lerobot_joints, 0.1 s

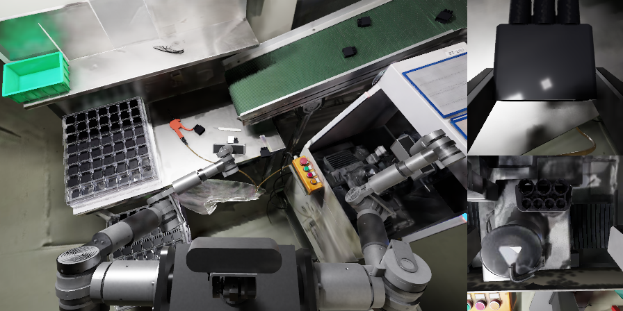R joints 148 -75 -54 -95 -42 129 1, 431 -668 306, 8 -23 -97, -94 -35 1, 74. L joints -123 -106 151 -63 6 72 -62, 635 25 106, 55 -11 -83, -8 -99 8, 49. Camera 10 -6 1275, 44 2 -90, 1 -100 -2
{"right_j1.pos": 147.6, "right_j2.pos": -75.1, "right_j3.pos": -53.5, "right_j4.pos": -95.1, "right_j5.pos": -42.5, "right_j6.pos": 129.4, "right_j7.pos": 1.1, "right_grip.pos": 93, "left_j1.pos": -122.5, "left_j2.pos": -106.2, "left_j3.pos": 151.1, "left_j4.pos": -63.2, "left_j5.pos": 5.9, "left_j6.pos": 71.6, "left_j7.pos": -62.1, "left_grip.pos": 62}

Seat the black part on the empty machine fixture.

{"right_j1.pos": 147.6, "right_j2.pos": -75.1, "right_j3.pos": -53.5, "right_j4.pos": -95.1, "right_j5.pos": -42.5, "right_j6.pos": 129.4, "right_j7.pos": 1.1, "right_grip.pos": 93, "left_j1.pos": -125.9, "left_j2.pos": -102.7, "left_j3.pos": 151.5, "left_j4.pos": -68.4, "left_j5.pos": -3.6, "left_j6.pos": 69.0, "left_j7.pos": -55.8, "left_grip.pos": 9}
